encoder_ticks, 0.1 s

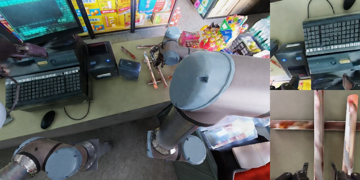R joints 79 -71 111 -130 -90 -22, 553 -256 52, 1 0 -100, -20 98 0, 46. L joints 71 -126 111 -103 -82 -16, 377 332 421, 48 -1 -88, 1 100 -1, 87. Camera 77 2 761, 38 -7 -92, -9 -100 4
2942,1238,3314,571,1023,1796,46,2855,617,3314,881,1116,1869,87

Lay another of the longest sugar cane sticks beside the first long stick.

2942,1256,3324,545,1023,1796,46,2855,617,3314,881,1116,1869,87
